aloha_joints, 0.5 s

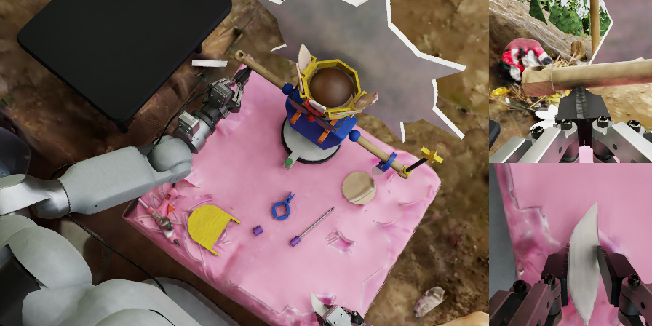R joints -66 27 -10 110 7 -20 -40, 252 -156 45, 8 49 -87, 99 -15 0, 27. L joints 62 -50 3 -83 -39 -23 -22, 579 328 155, 99 4 -12, 4 -100 0, 0. Camera 158 -1 1275, 20 16 -97, 64 -77 0
[1.091, -0.869, 0.050, -1.447, -0.674, -0.405, -0.389, 0.00, -1.153, 0.474, -0.170, 1.912, 0.128, -0.350, -0.699, 0.27]

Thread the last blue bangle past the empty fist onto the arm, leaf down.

[1.174, -0.836, 0.039, -1.511, -0.655, -0.444, -0.427, 0.00, -1.153, 0.474, -0.170, 1.912, 0.128, -0.350, -0.699, 0.00]
